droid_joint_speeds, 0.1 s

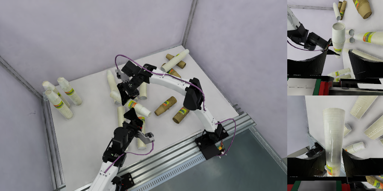R joints 37 131 128 -57 -27 27, 364 79 165, 8 62 -78, 32 -76 -57, 50. L joints -45 52 22 16 9 86, 248 76 204, 57 -79 -23, -24 11 -96, 80. Camera -98 181 1002, 47 -22 -86, -43 -90 0

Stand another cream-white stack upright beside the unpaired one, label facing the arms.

[-0.01, -0.03, -0.09, 0.05, 0.00, -0.02, 0.63, -0.04, 0.63, 0.13, 0.61, -0.03, -0.06, 0.06]
